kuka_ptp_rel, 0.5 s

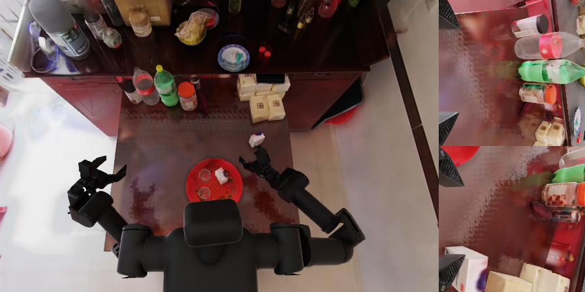R joints 2 -59 26 -126 -51 32 -14, 440 -184 127, 70 36 -62, 51 -86 8, 89. L joints 4 8 46 -129 -30 47 -92, 376 433 233, 74 -34 -58, -40 -91 3, 103. Camera 66 -18 1357, 31 -2 -95, -2 -100 1

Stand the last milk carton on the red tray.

R: PTP_REL {A1 -1.70, A2 3.97, A3 -9.03, A4 10.62, A5 -0.91, A6 5.97, A7 11.54}
R: GRIP(89.2)
